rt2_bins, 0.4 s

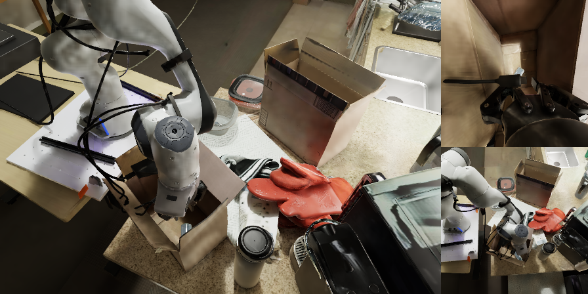R 417 -259 137, -9 3 -99, 52 85 -2, 45. Camera 652 -551 845, -25 59 -77, 92 39 0

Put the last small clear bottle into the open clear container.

0 133 124 91 121 121 120 122
